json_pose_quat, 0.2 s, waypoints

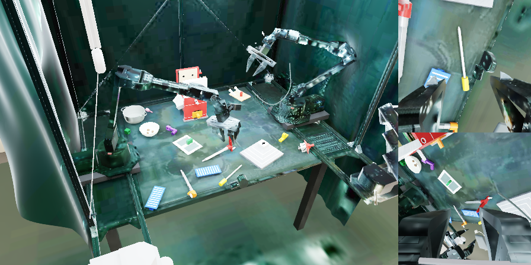R 80 -239 292, -6 59 -80, -49 -72 -50, 33. L -204 18 160, -23 -26 -94, -86 -40 32, 54. Camera -1021 484 936, 73 -30 -62, -38 -93 0
{"right": {"position": [0.080, -0.239, 0.292], "rotation": [0.296, -0.920, 0.233, 0.106], "gripper": 0.033}, "left": {"position": [-0.204, 0.018, 0.160], "rotation": [0.176, 0.836, -0.519, -0.029], "gripper": 0.054}}

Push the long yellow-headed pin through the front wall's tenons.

{"left": {"position": [-0.230, 0.039, 0.141], "rotation": [0.141, 0.843, -0.519, 0.007], "gripper": 0.055}}
